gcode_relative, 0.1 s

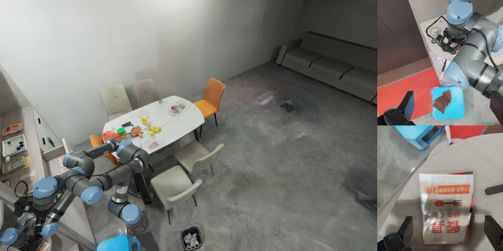R 639 277 73, 11 -8 -99, 59 80 0, 85. L 362 343 521, 50 1 -87, -2 -100 -2, 88. Camera -242 836 1470, -21 -68 -70, -96 29 0

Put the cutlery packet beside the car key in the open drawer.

T1 G91 G1 X0.3 Y-0.6 Z-8.3 A0.0 B0.0 C0.0 S85.3
